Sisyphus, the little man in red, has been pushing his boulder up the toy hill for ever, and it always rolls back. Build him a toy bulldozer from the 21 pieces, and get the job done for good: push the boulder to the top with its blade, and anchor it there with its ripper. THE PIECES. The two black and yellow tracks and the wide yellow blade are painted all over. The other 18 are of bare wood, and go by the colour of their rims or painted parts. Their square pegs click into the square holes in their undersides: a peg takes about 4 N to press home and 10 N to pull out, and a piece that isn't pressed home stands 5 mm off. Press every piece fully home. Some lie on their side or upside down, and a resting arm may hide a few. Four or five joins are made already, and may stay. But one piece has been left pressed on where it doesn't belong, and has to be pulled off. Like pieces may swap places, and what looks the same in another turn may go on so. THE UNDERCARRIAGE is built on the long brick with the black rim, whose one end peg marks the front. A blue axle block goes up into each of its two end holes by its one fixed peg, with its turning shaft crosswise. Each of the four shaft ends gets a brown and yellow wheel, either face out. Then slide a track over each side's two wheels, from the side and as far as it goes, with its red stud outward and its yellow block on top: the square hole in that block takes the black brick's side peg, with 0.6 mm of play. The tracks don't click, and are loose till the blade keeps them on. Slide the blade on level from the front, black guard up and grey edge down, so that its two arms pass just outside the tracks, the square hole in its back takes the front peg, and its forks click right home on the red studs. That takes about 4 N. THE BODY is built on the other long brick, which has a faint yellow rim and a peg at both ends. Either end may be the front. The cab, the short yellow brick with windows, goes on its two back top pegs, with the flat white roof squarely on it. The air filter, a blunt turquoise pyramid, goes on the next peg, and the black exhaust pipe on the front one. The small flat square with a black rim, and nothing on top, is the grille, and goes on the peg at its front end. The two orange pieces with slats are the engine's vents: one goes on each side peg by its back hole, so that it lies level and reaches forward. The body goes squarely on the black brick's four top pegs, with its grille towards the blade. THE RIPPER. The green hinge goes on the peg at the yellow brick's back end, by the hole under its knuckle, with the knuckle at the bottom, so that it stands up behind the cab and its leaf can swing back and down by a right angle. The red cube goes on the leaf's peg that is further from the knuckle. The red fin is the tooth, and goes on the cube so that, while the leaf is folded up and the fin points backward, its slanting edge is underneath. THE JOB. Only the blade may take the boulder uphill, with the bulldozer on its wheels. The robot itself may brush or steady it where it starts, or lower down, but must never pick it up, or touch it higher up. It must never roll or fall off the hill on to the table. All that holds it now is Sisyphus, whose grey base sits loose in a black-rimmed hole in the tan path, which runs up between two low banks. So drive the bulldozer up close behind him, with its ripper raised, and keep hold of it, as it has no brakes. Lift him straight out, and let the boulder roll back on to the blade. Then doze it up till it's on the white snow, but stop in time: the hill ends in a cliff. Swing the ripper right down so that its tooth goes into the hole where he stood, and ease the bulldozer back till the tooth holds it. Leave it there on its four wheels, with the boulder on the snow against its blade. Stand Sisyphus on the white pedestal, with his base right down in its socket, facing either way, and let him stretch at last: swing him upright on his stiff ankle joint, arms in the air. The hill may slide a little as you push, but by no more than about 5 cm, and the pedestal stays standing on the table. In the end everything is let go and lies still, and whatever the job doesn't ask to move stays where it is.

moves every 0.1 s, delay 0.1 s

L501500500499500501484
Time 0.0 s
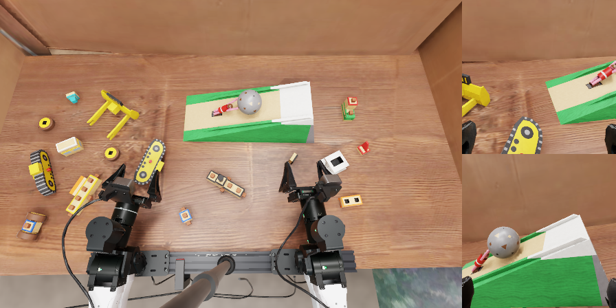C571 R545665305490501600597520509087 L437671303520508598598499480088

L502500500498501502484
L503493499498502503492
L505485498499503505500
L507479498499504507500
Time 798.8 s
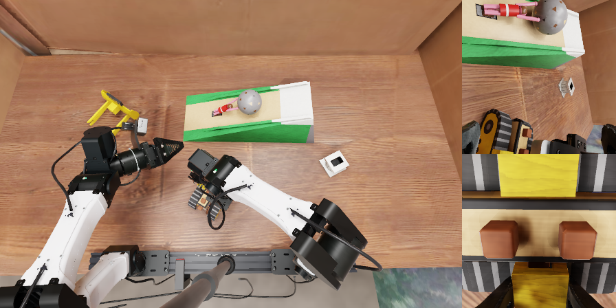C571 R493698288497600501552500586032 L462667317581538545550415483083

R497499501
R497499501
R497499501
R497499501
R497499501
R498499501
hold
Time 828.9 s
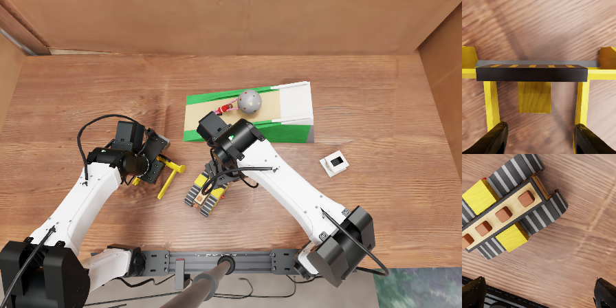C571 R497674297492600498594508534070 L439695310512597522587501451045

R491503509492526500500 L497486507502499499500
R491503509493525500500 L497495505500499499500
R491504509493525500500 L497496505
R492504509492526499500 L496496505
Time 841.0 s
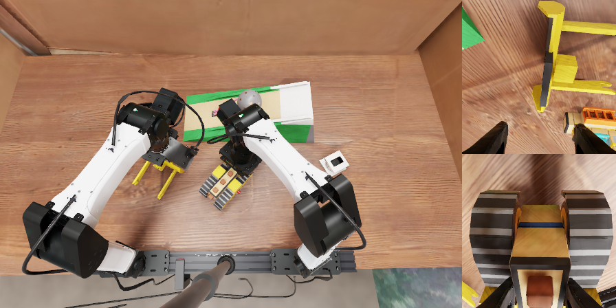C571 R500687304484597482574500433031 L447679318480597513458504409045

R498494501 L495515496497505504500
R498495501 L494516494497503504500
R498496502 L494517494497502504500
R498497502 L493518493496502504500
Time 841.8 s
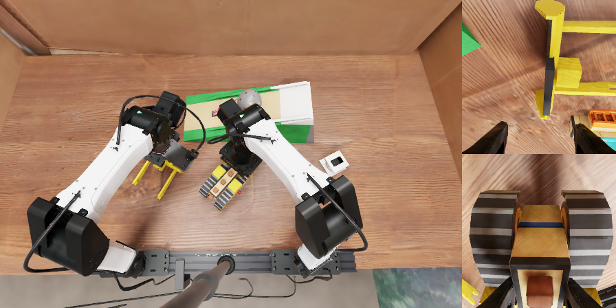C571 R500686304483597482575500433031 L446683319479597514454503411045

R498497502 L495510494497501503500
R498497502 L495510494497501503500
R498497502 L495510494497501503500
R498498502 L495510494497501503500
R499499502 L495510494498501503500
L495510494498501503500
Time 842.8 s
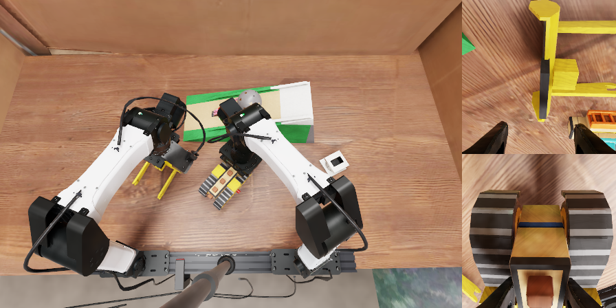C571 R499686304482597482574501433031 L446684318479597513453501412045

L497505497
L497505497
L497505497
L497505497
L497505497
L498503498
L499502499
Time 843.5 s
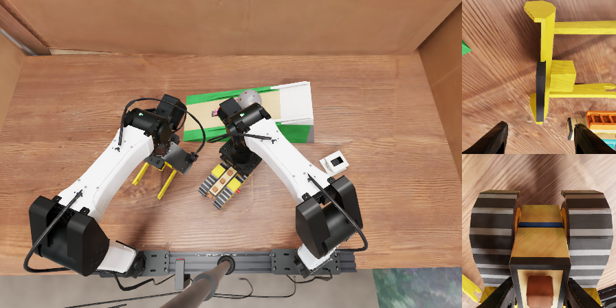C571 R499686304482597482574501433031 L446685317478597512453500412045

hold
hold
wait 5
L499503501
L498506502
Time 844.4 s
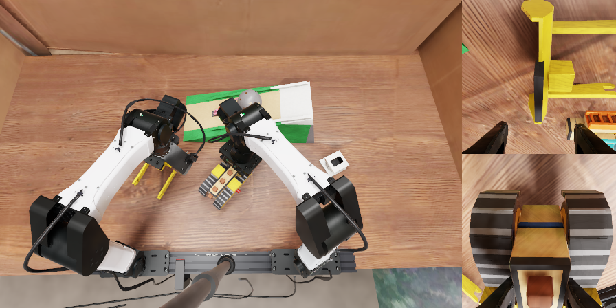C571 R499686304482597482574501433031 L445685317478597512453500412045

L497510502
L496512502
L494516502
L493518503500500501500
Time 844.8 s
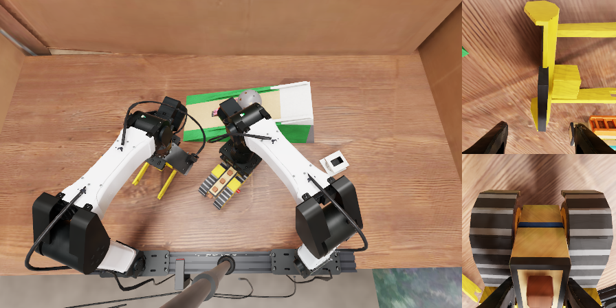C571 R499686304482597482574501433031 L445689318478597513452501412045

L494514501
L494511500
L495510501
L494510502
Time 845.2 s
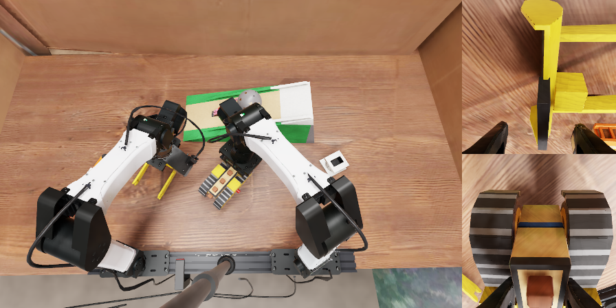C571 R499686304482597482574501433031 L444693319477597513452501412045

L495507500
L495506501
L496506502
L496508501
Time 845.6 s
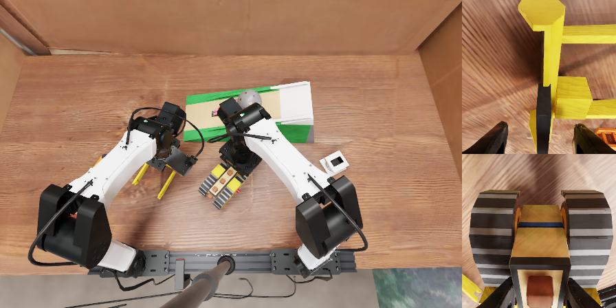C571 R499686304482597482574501433031 L443696319477596513452501412045

L495509500
L496506500
L496503500
L497501500
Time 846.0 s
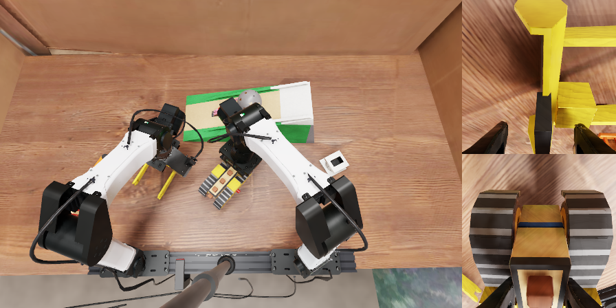C571 R499686304482597482574501433031 L443698319477596513452500412045

L498500501
L498500501
L498500501
L498500501
L498500501
L498500501
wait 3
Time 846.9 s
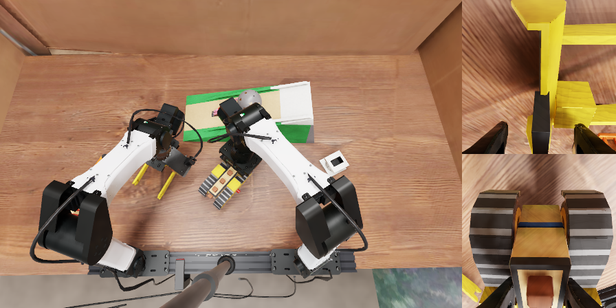C571 R499686304482597482574501433031 L442699320477597512452500412045

hold
L500499501500499500460
L500499500500499500460
L500499501500500500478
L501499501500500500493
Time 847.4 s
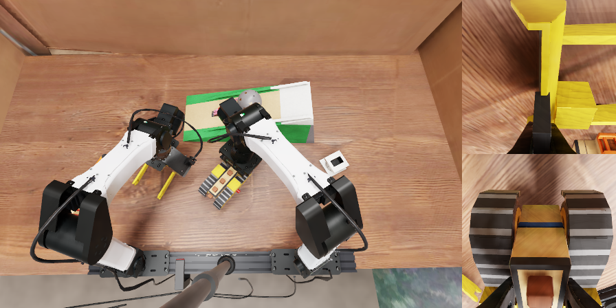C571 R499686304482597482574501433031 L442699320477597512452500412008

L501499500500500500493
L500499500500499500493
R498495499500502501490 L501492503502499499493
R496491498501504503490 L502484506504499499493
R495492498501507503490 L503478507505499498493
R495494498501510503490 L503472509506499498493
R496499497500514503490 L504464508507497497493
R497505494498516502490 L503458507507496497493
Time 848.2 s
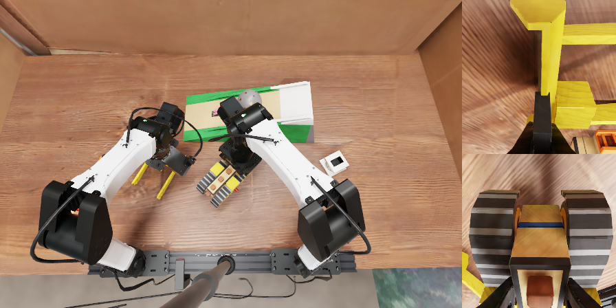C571 R498684305479597486571505430031 L442697319476597511452498412008

R499514490496518500490 L503454502508489494493
R499519489495519500490 L503452498509483492493
R500524489495516499490 L503453494510477491493
R502527488494511498490 L505454492510474490493
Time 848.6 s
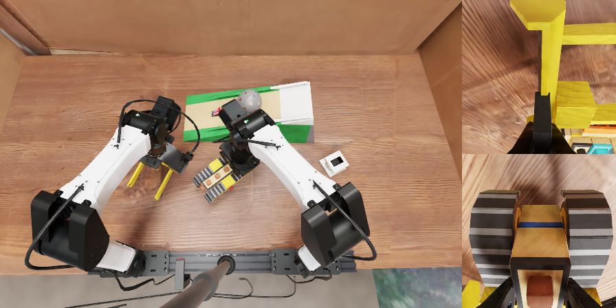C571 R497687307475596491559508419031 L441688317476597509460499408008

R504526488494507497490 L505459490509473489493
R505525488494504496490 L505463488509472489493
R505522488494503495490 L505472486508471489493
R505521489495502495490 L505480485507470490493
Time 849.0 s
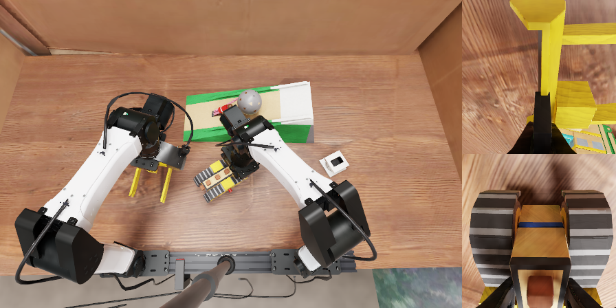C571 R498692306475596491553506415031 L440680312479598506484503401008

R504519489495501496490 L505486484506469490493
R505518489495501496490 L504490481504469491493
R504517489495501496490 L503493478503469491493
R504516490495501496490 L502495476502468491493
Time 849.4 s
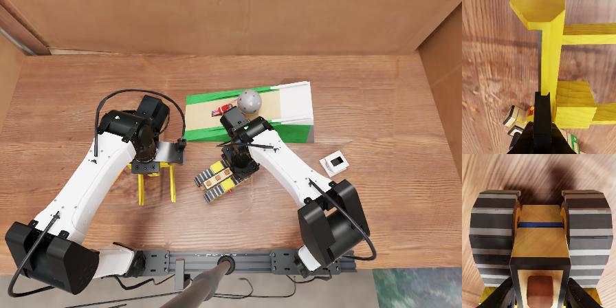C571 R498693306475596491552506415031 L440677308483598505511507401008

R504516490495501496490 L503495476502468491493
R504516490495501496490 L504495476501468492493
R504516490496501496490 L504495476501467492493
R504515490496501496490 L504496477501467492493
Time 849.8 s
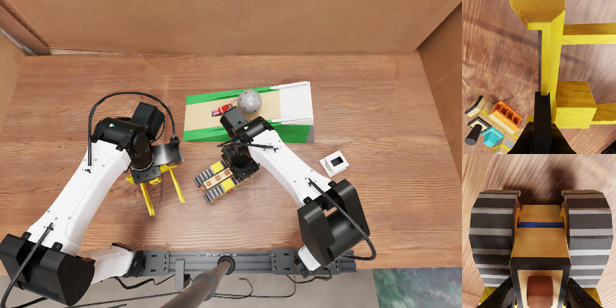C571 R498693306475596491552505415031 L440678302487599501540506408008

R503513491496500496490 L504496477501467493493
R502510493497500497490 L504496476500467493493
R501510493497500497490 L504496476499467493493
R501509493497500497490 L504496476499466494493
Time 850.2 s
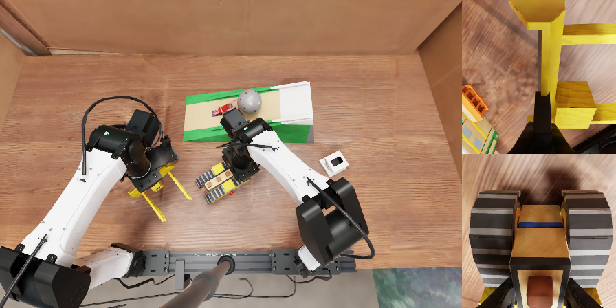C571 R498694305476597489552503414031 L440678296492600497565503424008

R501509493497500497490 L505496477499467494493
R501508493498499498490 L505496477499467494493
R501508493498499498490 L505497477498467495493
R501508493498499498490 L506497477498467495493
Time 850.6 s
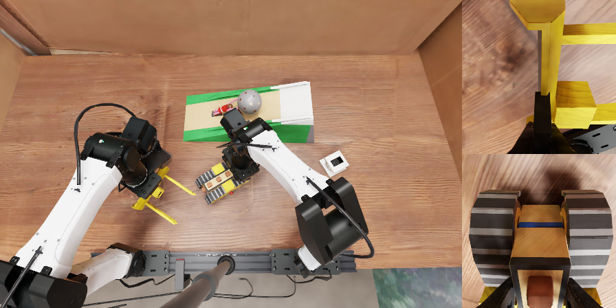C571 R498695305476597489552503414031 L440678290496600493585500447008

R501508493498499498490 L506498478498467495493
R501508493498499498490 L505497478497467496493
R501508493498499498490 L505497478497467496493
R501507494498500498490 L505498478497468496493
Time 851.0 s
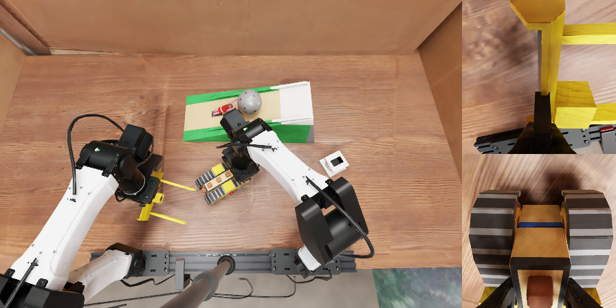C571 R498695304477597489552503415031 L440679284500599489597497475008

R501505497 L506499479496468497494
R501503499 L506500479496469497493
R501502499 L506508480495469497493
R501502499 L506514481495470497493
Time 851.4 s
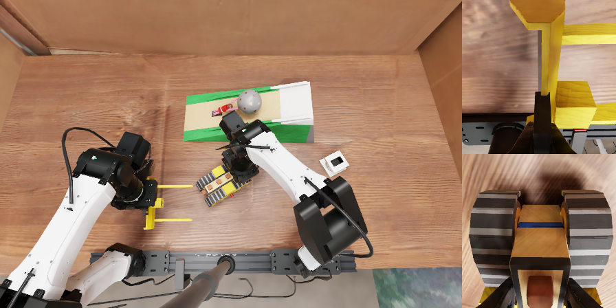C571 R498696304477597488552501415031 L440680278505599486600496504008

R501502499 L506520482495470498494
R501502499 L507522484496471498493
R501502499 L506521484496472498493
L506519486496474498494
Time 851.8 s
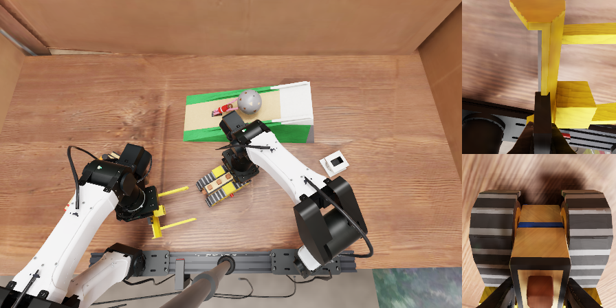C571 R499696303478597487552501415031 L441688273508598481595498530008

L511514492497479498494
L516511497497483498493
L517505501498488498493
L517502500497492499494
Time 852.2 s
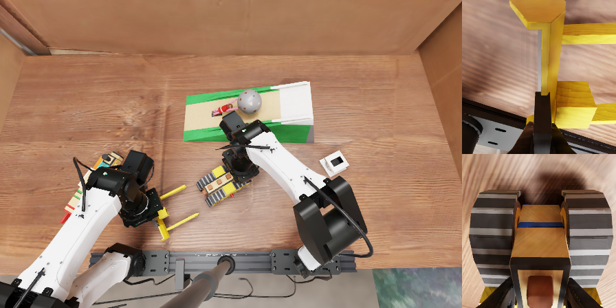C571 R499697303478597487552501414031 L443693271512598481588498548008

L512501498497495499493
L508501497497496499494
L506499498499497498493
L506498499
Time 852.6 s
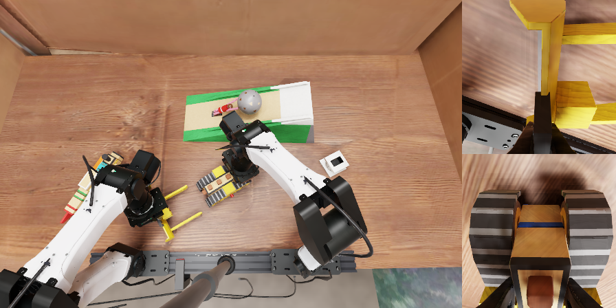C571 R499697303478597487552501414031 L445695271512597479586501551008

L506498499
L505498499
L505498499
L505498499
L505498498
L505498498
L505498499
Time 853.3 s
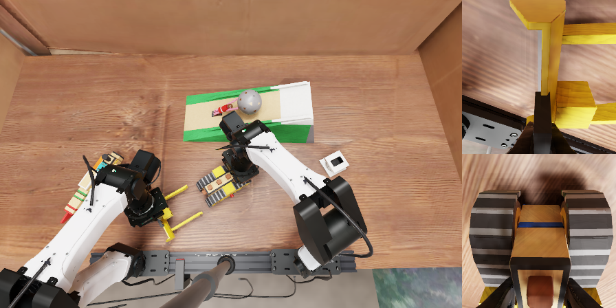C571 R499697303478597487552501414031 L445695271512597478585501552008

L504498499
L504498499
L504498499
L504498499
L504498499
L504498499
L503499499
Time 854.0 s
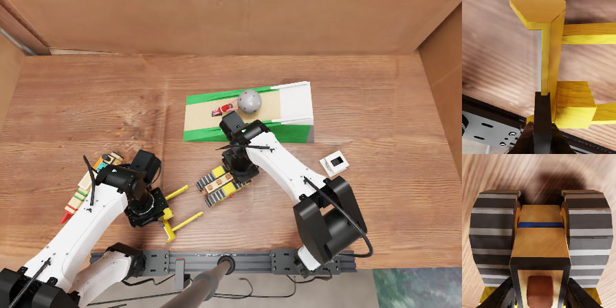C571 R499697303478597487552501414031 L446695271513597478585501552008

L502499500
hold
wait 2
L500501500502501498494
L501504499504503496494
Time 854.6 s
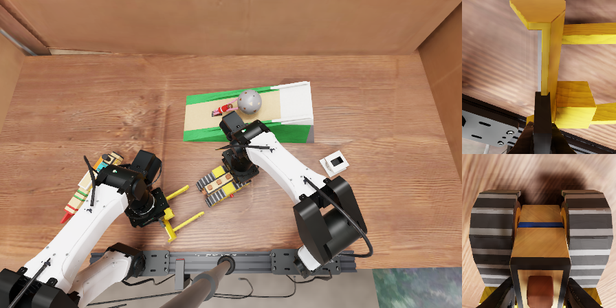C571 R499697303478597487552501414031 L446695271514597479585499553008

L501504499503503497494
L502502499501502498494
L503501501
L503501501
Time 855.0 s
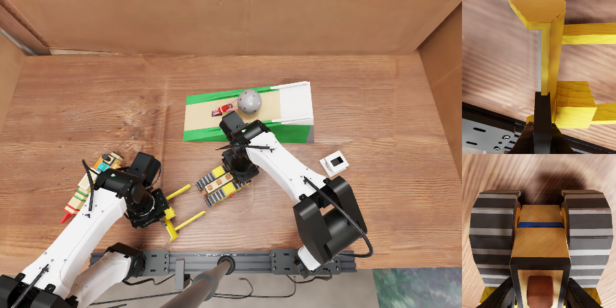C571 R499697303478597487552501414031 L447695271516597482585495552008

L504501501
L504501502
L505501503
L505500503
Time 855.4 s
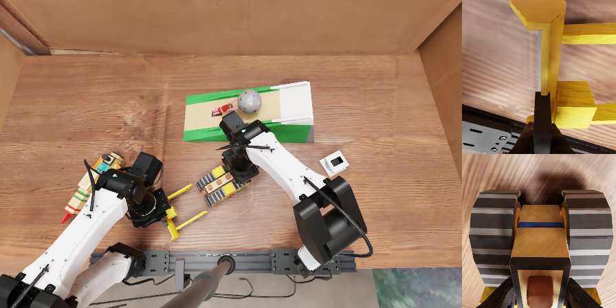C571 R499697303478597487552501414031 L448695272517597482586494551008

L505500504
L506499506
L506498507
L507497508
